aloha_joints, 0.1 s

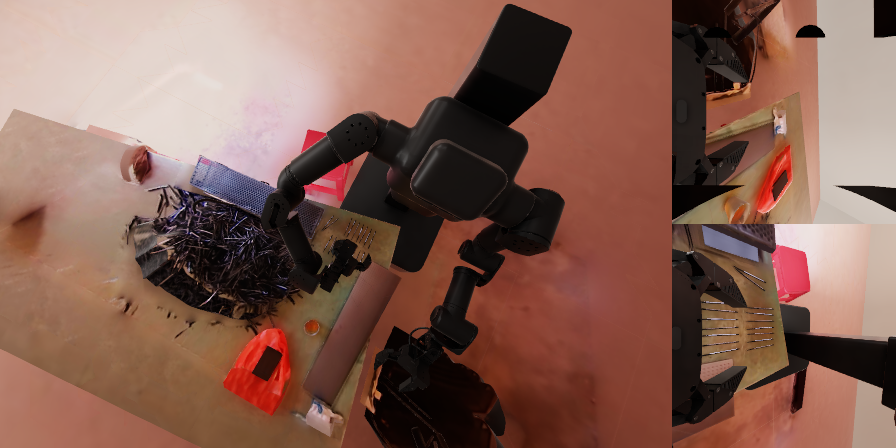R joints -53 -35 90 -77 -2 -47 87, 208 -99 94, -62 10 -77, 6 99 8, 108. L joints -8 10 0 -103 6 47 -11, 599 212 154, 82 -17 -54, -18 -98 3, 108. Camera 341 -132 1186, -16 -8 -98, -47 88 0
[-0.134, 0.167, -0.001, -1.798, 0.096, 0.821, -0.184, 1.00, -0.924, -0.616, 1.563, -1.340, -0.038, -0.826, 1.515, 1.00]

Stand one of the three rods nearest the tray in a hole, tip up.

[-0.134, 0.167, -0.001, -1.798, 0.096, 0.821, -0.184, 1.00, -0.972, -0.643, 1.654, -1.284, -0.051, -0.930, 1.551, 1.00]
